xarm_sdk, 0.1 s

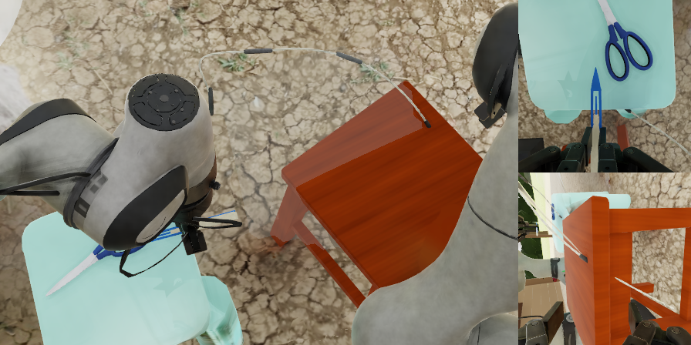R 326 -471 344, -27 86 -44, 12 -42 -90, 72. L 296 11 410, -1 3 -100, 100 -6 -1, 11. Camera -53 36 1432, 35 -13 -93, -35 -94 0
right.set_servo_cartesian([325.5, -471.4, 343.7, -115.9, 0.5, 17.2])
right.set_gripper_position(696)
left.set_servo_cartesian([295.6, 11.4, 410.5, -179.5, -1.5, 86.4])
left.set_gripper_position(109)

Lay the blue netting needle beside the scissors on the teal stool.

right.set_servo_cartesian([325.6, -471.4, 343.6, -115.8, 0.5, 17.2])
right.set_gripper_position(693)
left.set_servo_cartesian([272.4, 52.8, 404.5, -180.0, -0.2, 84.7])
left.set_gripper_position(0)
